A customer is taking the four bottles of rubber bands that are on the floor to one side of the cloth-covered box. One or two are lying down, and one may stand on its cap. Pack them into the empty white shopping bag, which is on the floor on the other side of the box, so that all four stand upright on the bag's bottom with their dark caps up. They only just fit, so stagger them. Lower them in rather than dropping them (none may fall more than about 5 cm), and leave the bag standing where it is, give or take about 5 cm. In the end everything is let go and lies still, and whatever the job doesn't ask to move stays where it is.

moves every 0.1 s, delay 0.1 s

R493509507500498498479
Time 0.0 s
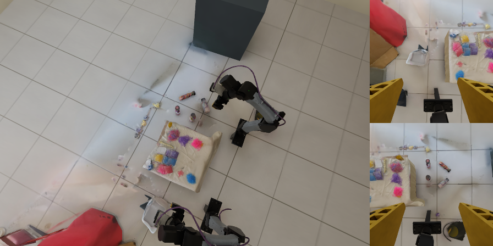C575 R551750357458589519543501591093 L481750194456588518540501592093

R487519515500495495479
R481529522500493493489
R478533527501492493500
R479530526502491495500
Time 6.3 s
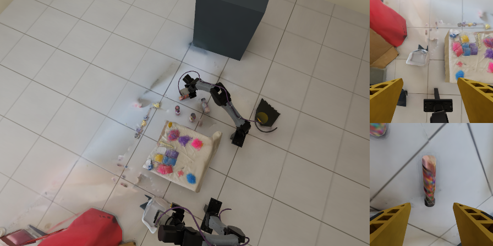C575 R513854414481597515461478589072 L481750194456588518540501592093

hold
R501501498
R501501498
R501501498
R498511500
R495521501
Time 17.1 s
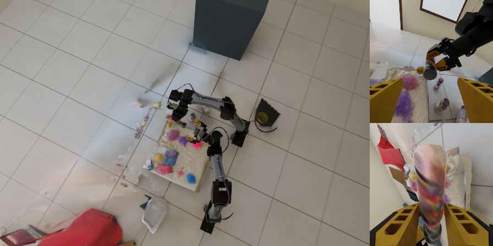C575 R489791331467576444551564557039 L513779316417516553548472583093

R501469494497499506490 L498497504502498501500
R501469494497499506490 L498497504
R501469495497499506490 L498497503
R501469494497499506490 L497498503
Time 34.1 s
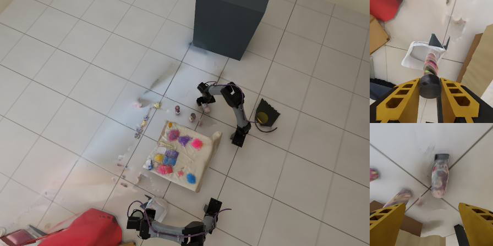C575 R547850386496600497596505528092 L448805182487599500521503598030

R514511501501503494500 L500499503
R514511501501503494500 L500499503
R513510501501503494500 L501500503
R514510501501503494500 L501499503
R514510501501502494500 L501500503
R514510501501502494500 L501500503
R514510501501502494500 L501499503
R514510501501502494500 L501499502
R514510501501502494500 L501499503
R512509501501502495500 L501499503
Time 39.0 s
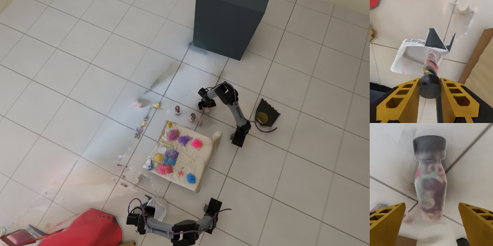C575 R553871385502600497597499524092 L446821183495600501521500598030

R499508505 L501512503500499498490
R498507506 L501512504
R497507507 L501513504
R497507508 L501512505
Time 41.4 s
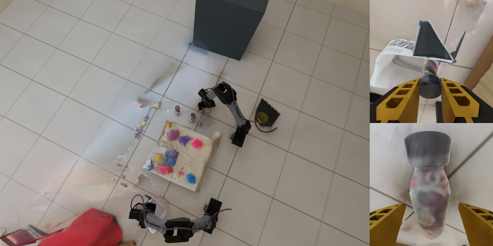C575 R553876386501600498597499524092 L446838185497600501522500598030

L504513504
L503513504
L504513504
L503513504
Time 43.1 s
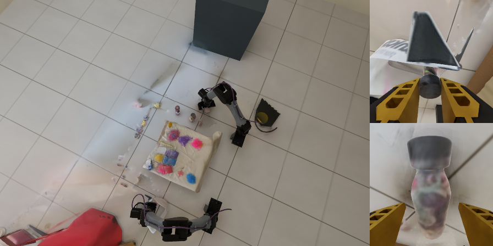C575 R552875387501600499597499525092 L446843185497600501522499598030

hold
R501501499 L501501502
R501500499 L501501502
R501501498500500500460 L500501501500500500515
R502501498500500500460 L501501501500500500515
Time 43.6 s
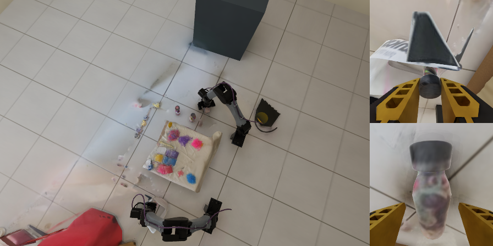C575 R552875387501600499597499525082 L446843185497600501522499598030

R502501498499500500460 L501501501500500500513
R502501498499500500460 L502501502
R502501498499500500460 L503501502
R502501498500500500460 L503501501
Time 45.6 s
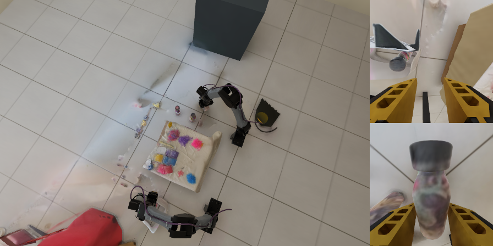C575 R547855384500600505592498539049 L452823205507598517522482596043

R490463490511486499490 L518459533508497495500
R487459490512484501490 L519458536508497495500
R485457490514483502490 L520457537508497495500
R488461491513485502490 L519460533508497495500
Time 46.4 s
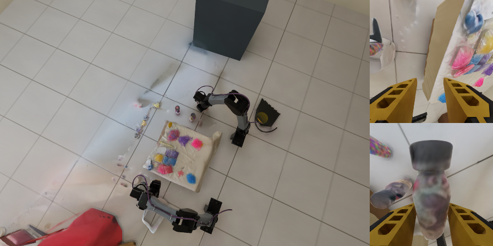C575 R540838375496598521576489565049 L460812226517594530518467593043

R488458487514485504490 L524461536508497493500
R490462488513486503490 L522463533507497493500
R489460486514486504490 L523462535507498493500
R488459485515485505490 L524463536508498492500
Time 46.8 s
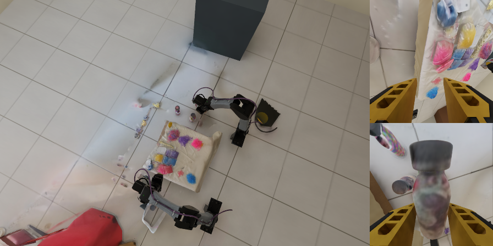C575 R537829370491595529565484574049 L464807237521591536516460590043

R491462486514487505490 L523467531507498492500
R489460485514486506490 L525469533507498491500
R489459485515486506490 L526469534507498490500
R491463486514487505490 L523472531506498490500
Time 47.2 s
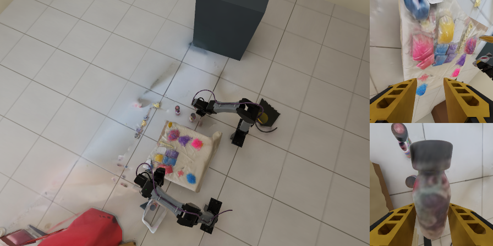C575 R534820364484592535553478582049 L469800247526587542514453587043

R491462484515486506490 L525473533506499489500
R492461483515486507490 L527476535506499488500
R494464485514488507490 L525482530504499488500
R492462483514487508490 L527483532504499487500
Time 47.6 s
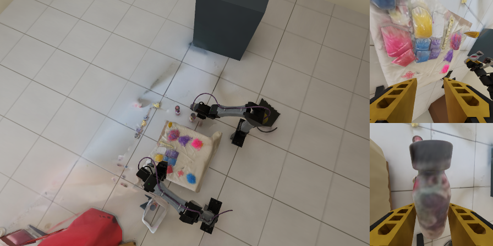C575 R532813357476588541540470587049 L474793258530582548513446583043

R492463482515487509490 L527482533504499486500
R493467483514488508490 L524482530504499488500
R493466481514487509490 L526481532505500487500
R492465480514486510490 L528480533505500486500
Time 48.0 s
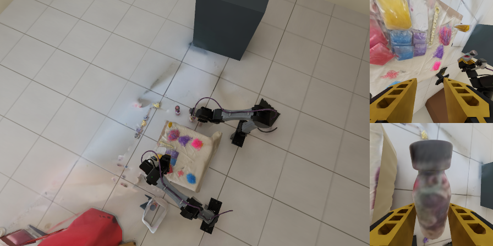C575 R531806350467583545527463589049 L480789268536577552510441580043

R492468482513488510490 L526482529504500487500
R491468479513487511490 L529481529504501486500
R490469477513487512490 L531479530504501485500
R491470479511488513490 L527480527503501486500
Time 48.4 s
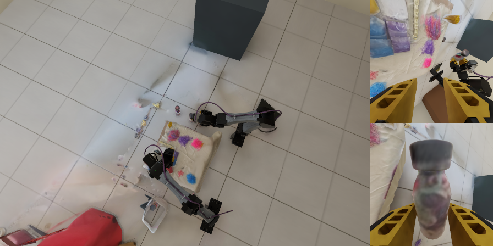C575 R531801342459579546513455588049 L486785278543571556506436577043

R489469477511487514490 L531480527503501485500
R489469476511486515490 L533479527502502484500
R489471477510488515490 L531481523502502485500
R490472476509488515490 L533481523501502485500
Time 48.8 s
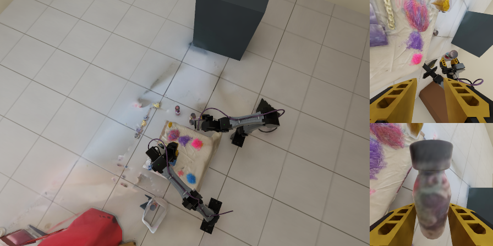C575 R531798332448573544496447585049 L494780289551563558503431572043

R490472477509489515490 L534482519500502484500
R491474477508489515490 L531483518500502485500
R491475483506492515490 L526486514500501487500
R491475486505494515490 L523491510499501489500
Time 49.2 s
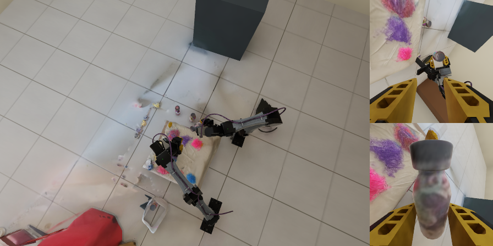C575 R531797325441570541487441580049 L501776295557558558499429571043

R491475487504495515490 L520495509498500490500
R491476486503495515490 L518497509499500492500
R492477488502496514490 L516499509499501493500
R492477490501496514490 L515499509500501494500
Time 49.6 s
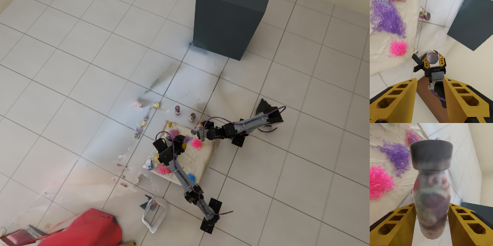C575 R531797321437567539481438576049 L506776297561555557494431572043

R492477490501497514490 L513496509502501496500
R492477490501497514490 L512497509502500496500
R492478489501497514490 L512497509501500496500
R492478492500498514490 L511492507502500497500
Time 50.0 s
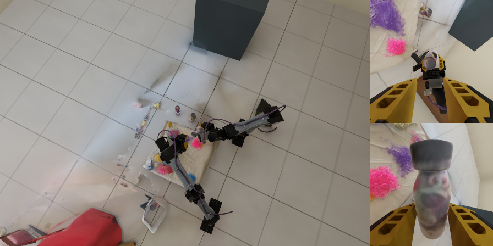C575 R532796318434565537477436573049 L508779299563554556492433574043

R492478495499500514490 L508486506504501498500
R492477497498501514490 L507487504504501498500
R492477498498501514490 L506487503503501498500
R492478497498501513490 L506487502503500498500
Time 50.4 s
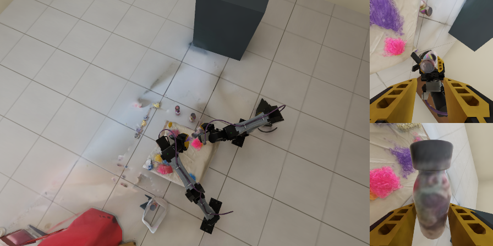C575 R532796317433565537476435572049 L509779300564554556492433574043

R492478497498501513490 L506487502503501499500
R492479497498501513490 L506487502503501499500
R491479498498501513490 L506487502503501499500
R492479498497501513490 L506487502503501498500
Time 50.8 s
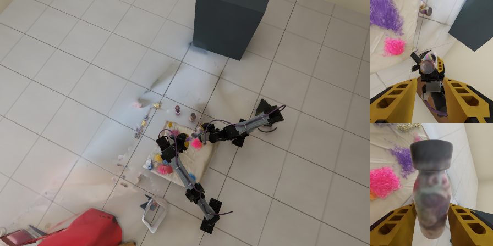C575 R532796317433564537476434572049 L509779300563554556492433574043

R492479498497501513490 L506487502503501498500
R492479498497501513490 L506487502503501498500
R492479497497501513490 L506487502503501499500
R492479497497501513490 L506487502503501499500
R492479498497501513490 L505488502
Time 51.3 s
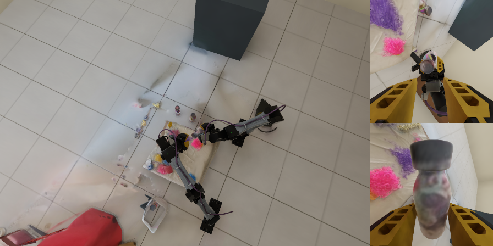C575 R532796317433564537476434571049 L509779300564553556492433574043

R492479498497502513490 L505488502
R492479498497502513490 L504488501
R492479498497501513490 L504489501
R492479498497501513490 L505489501
R492479498497501513490 L505489501
R491479497497501513490 L505489501
R491480497497501513490 L504489501
R492480497497501513490 L505489501
R492480498497502512490 L504489501
R492480498497502512490 L504490501
R492479498497501512490 L503490501
R492479498498501512490 L503490501
R496488498498501507490 L507498503503500499540
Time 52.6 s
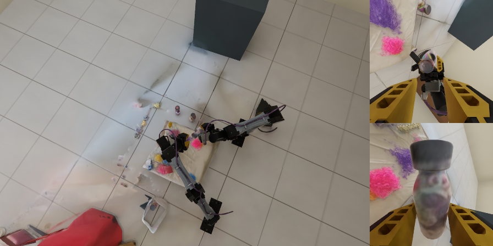C575 R532796317432564537476434571049 L510779300564552556492432573043

R499497499499500501490 L511506505503500497540
R499497499 L516512508504501496530
R498495498 L517506512507501498511
R495490496498500506490 L515496513510500500506
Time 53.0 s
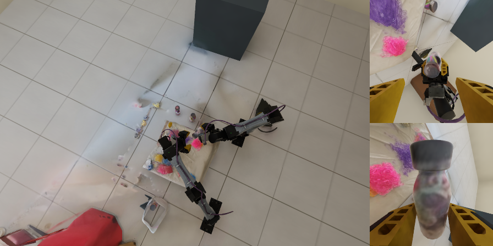C575 R533798318435566538474434570049 L513787301567551554488436576090

R494487495497500507490 L512488513510500501500
R493487495497500508490 L509482513511500501500
R493487496497500508490 L507481511510500501500
R493487496497500508490 L508485508507500500500
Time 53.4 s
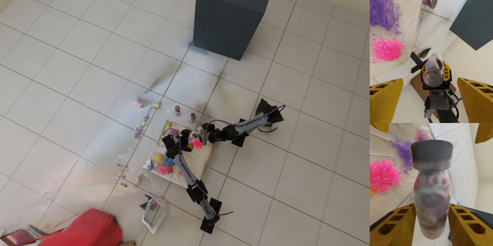C575 R533798318436567538473434570049 L517791304568548555488433573093

R493486495497500508490 L508485507506500500500
R493487495497500508490 L508485506506500500500
R493487495497500508490 L508486505506500499500
R493487496497500508490 L507485504506500500500
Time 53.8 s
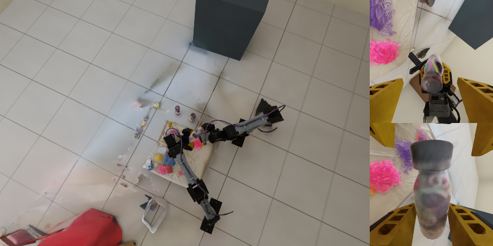C575 R533798318436567538473434570049 L519793306569546556487432572093

R493486496497500508490 L505482504506500500500
R493487496497500508490 L504479503506500501500
R493487495497500508490 L503479501506500501500
R493487495497500508490 L503480500505500501500
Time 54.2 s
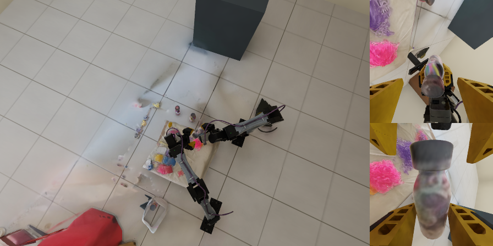C575 R533798318436567538473434570049 L520794307569544557486431571093

R493487495497500508490 L503480499504500501500
R493487496497500508490 L503480500504500501500
R493486496497500508490 L503480500504500501500
R493487497497500508490 L503480500505501502500
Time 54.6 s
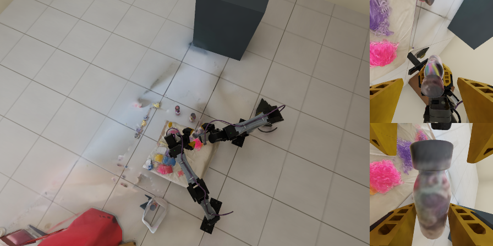C575 R533798318436567538473434570049 L520794307569544557485431571093

R493487496497500508490 L503480500505501502500
R493487496497500508490 L503480500505501502500
R493487496497500508490 L503480500505501502500
R493487496497500508490 L503480500505501502500
R493487496497500508490 L503480500505501502500
R493487497497500507490 L503481500504500501500
R493487497497500507490 L502486500503500501500
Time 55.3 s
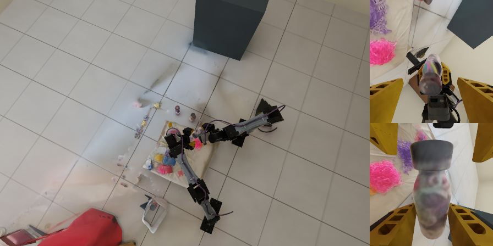C575 R533798318436567538473434570049 L520791307569544558486430570093

R493487497497500507490 L501494500
R493487496497500507490
R493487496497500507490 L499504500
R493487496497500507490 L499504500
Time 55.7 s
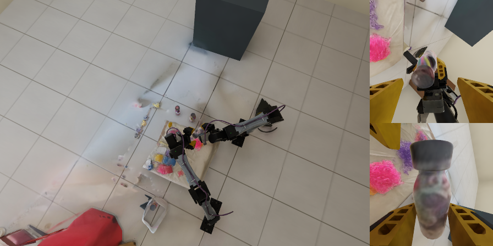C575 R533798318436567538473434570049 L521787307569543559487428568093

R493487497497500507490 L499504500
R493487497497500507490 L499504500
R494488497498500507490 L499504500
R494490496498500506490 L499505500
R495491497498500506490 L500504500
R495491498498500505490 L500504500
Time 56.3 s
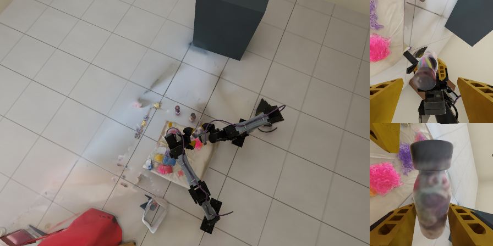C575 R533797318435566537474434571049 L521787307569543559487428568093

R495491498498500505490 L499504500
R496492498498500504490 L500507500
R497493498499500504490 L500510501
R497495498499500503490 L501513502
R498496498 L501514502
R499497499499500502490 L502515503
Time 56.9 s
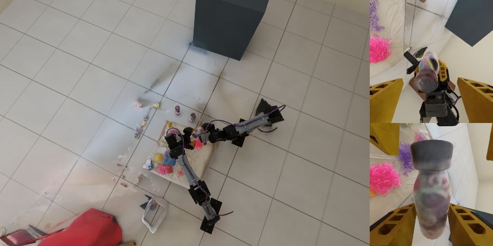C575 R533797318435566537474434571049 L521789307568543559487428568093

R499497499 L501514503
R499497499 L500512502
R499497499 L500511502
R499497499 L500511501
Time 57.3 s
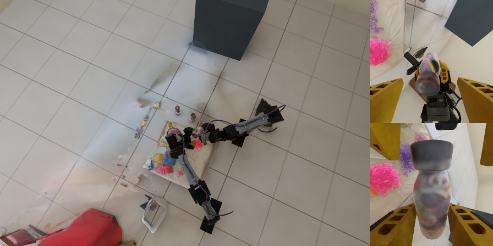C575 R533797318435566537474434571049 L521790308568543559487427567093

R499497499 L500511501
R499497499 L500511500
R499498499 L500511500
L500511500
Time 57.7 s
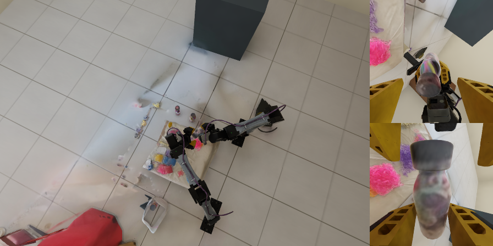C575 R533797318434565537475434571049 L521790308568542559487427567093

L500510500
L500510500
L500511500
L500510500
L500510500
L500510500
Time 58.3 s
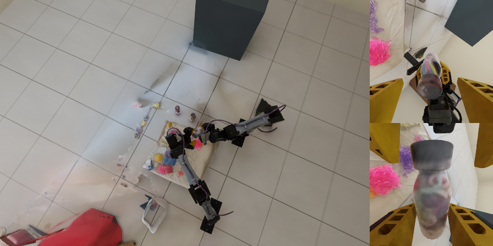C575 R532796318433565537475434571049 L521790308568542559487427567093

L500510500
L500510500
L500510500
L500509501
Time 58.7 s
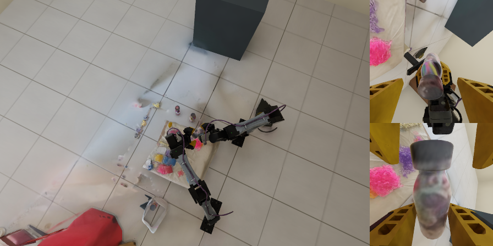C575 R532796317433565537475434571049 L521790308568543559487427567093

L500508501
L500507501
L499507501
L499507501
L499507501
L499507501
L499507501
L499507501
L499507501499500500460
L499507501499500500460
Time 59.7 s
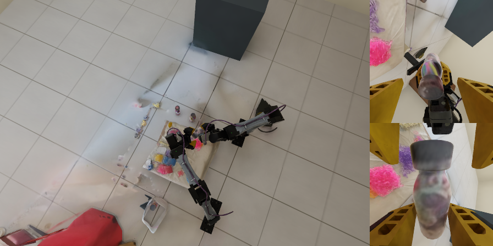C575 R532797317433565537475434571049 L521791308568542559487427567083

L499506501499500500460
L500505500499500500460
L499505500499500500460
L499506500499500500469
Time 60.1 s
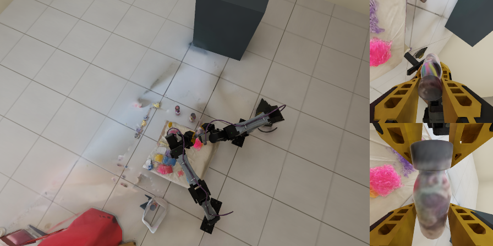C575 R533797317433565536475435571049 L521791308569542559487427567032

L499506500499500500469
L499506500499500500469
L499505500
L499506500
L499506500
L499505500
L499505500
L499505500
L499505500
L499505500
L499505500
L499505500
L499505500
L499504500
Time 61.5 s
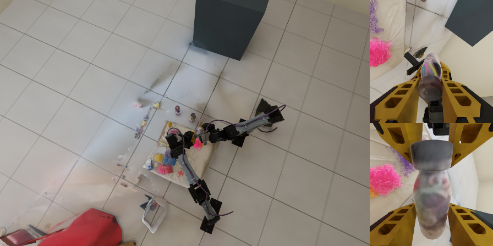C575 R533797317434565537475435571049 L522791308569542559487427567032

R499498500 L499504500
R499498500 L499504500
R499498500 L499504500
R499498500 L498504500
R499498500 L498504500
R498498500 L498503500
R498498500 L498503499
R498498500 L498503499
R498498500 L498503499
R498498500 L498503499
R498498500 L498503499
R498498500 L498503500
R498498500 L499503500
R498498500500500500540 L499503500
R499498500500500500540 L499503499
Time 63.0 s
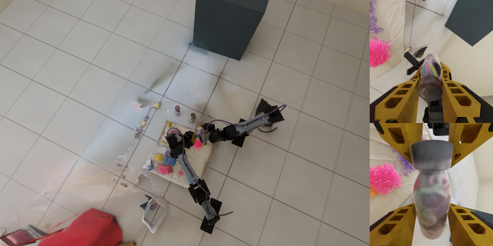C575 R533797317434565537475435571052 L522791308569542559486427567032

R499498499500500500537 L499502499
R501500499500499499507 L500495499
R501501499 L501490499
R502502499 L502490499
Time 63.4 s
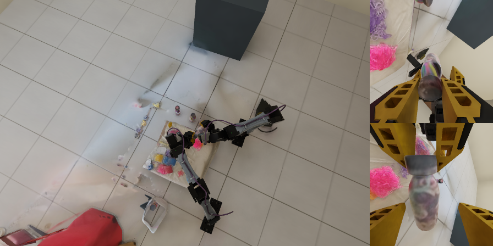C575 R532796317433564537477434571092 L521795308568544558487429569032

R503503499500499497500 L502489499
R503503499500499497500 L502489499
R503503499500499497500 L502489499
R503503499500499497500 L502489499
R508499497500499497500 L502489499
R513496494500499497500 L502489499
R520492493500500496500 L491491500
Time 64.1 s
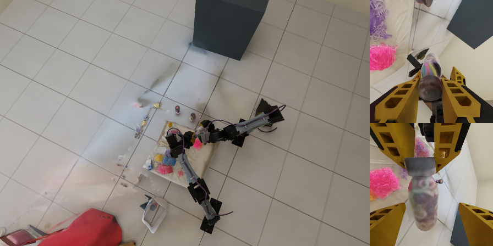C575 R532795317431563537477434572092 L521795308568545558487429569032

R525490493500500495500 L481492501502499500490
R528497501499501492500 L476482495503498502490
R530505509498502490500 L474473485503496503490
R529511513498501488500 L476468480502496503490
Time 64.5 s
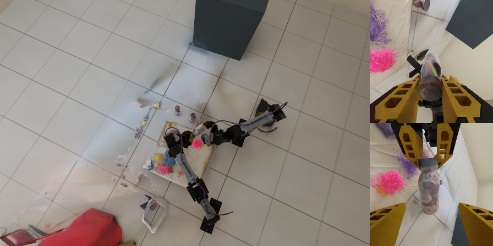C575 R536790314430562535478435573092 L517794308567545559488428568032

R526517514497500487500 L480458477503496505490
R523523516495499486500 L484446474504496507490
R522529516493498484500 L484435472506496509490
R520530509495496485500 L489441477507497508490
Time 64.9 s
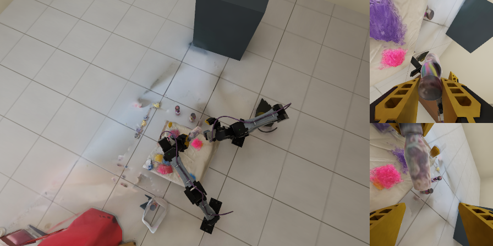C575 R540789320433565535481438577092 L509790302563548561485430570032

R520532505495494485500 L489448474505496509490
R518532504494493485500 L488454470503495509490
R518532508493494485500 L486455464502494510490
R516528503494494487500 L490462469502495508490
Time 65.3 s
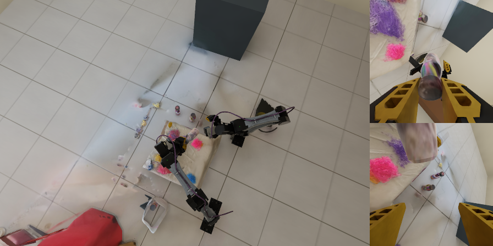C575 R542792325437570533479443580092 L505779296557550565487427567032

R514528501493493488500 L489466466500495508490
R513527501492493489500 L490472463499495508490
R512527506491494489500 L488473457497494509490
R510524500492493491500 L491475464498495508490
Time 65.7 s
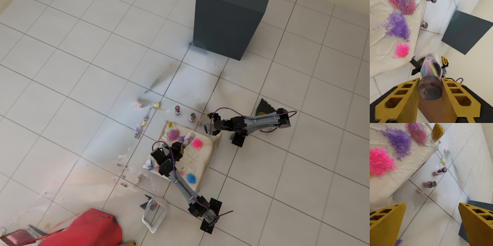C575 R544796331441575531478449583092 L499772285549554568488427568032

R507523498491492492500 L490476463498495509490
R505524498491492493500 L490482460496495510490
R504525502490493493500 L487485454494494510490
R504524498491492493500 L490486462496495509490
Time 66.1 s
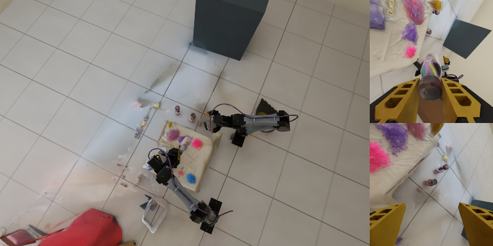C575 R545798334443577527477453585092 L494770277543560568489429569032

R502524497490491494500 L489489461495495509490
R500524498489491494500 L490493460494496510490
R500526501488492494500 L488495454492495510490
R501522496489492495500 L491493462494496509490
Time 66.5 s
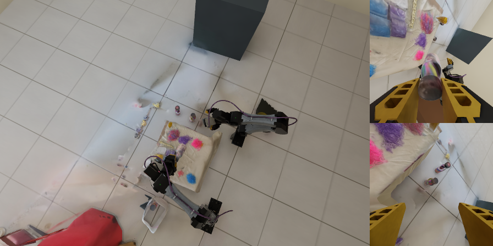C575 R544802339445581522476459588092 L487770265534567566490433574032

R498520496489490497500 L491494461494496509490
R496520498488490498500 L491496460493497509490
R495524503486491498500 L489499455491496510490
R496518497488491499500 L492496463493497509490
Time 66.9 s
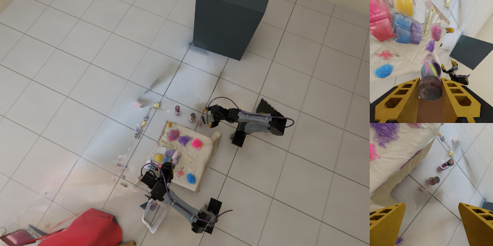C575 R543807344447583516474466591092 L482773255526574562490438578032

R494515496488490501500 L493496461492497509490
R492514497487489502500 L493497460492498509490
R491518502486490502500 L490499454491497509490
R492513497488490502500 L493497462492497508490
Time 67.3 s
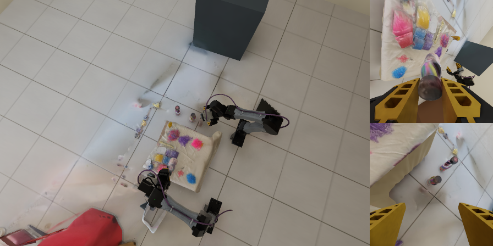C575 R542811347447584510473472592092 L477775246521579558491443581032

R489509496488489505500 L493498461492498508490
R488508498488489506500 L494498460491498509490
R488513502486490506500 L492499455490498509490
R491510497488491505500 L495496462492498508490
